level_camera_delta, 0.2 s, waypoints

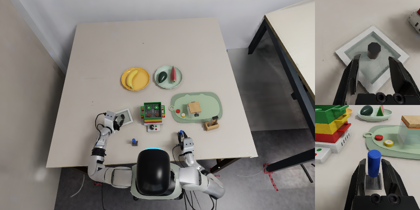R 125 1041 368, -20 10 97, 98 0 20, 21. L -241 1048 463, 36 51 78, 91 1 -42, 41. Camera 1095, -1 88 47, 100 1 0

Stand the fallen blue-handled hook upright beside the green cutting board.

R500500500500500500520 L511482456500518499501
